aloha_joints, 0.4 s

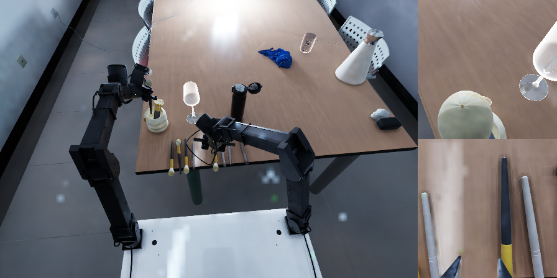R joints 44 110 84 -44 11 53, 336 -18 80, 36 10 -93, -15 -97 -17, 27. L joints -2 111 111 -40 21 23, 530 228 246, 69 -38 -62, -53 -84 -7, 13. Camera -179 22 881, 57 -3 -82, -8 -100 -2
[-0.041, 1.940, 1.930, -0.698, 0.362, 0.409, 0.15, 0.769, 1.914, 1.475, -0.764, 0.187, 0.921, 0.31]

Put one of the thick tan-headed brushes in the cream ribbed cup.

[-0.058, 2.093, 2.199, -0.886, 0.295, 0.331, 0.00, 0.799, 1.934, 1.446, -0.777, 0.293, 0.880, 0.31]
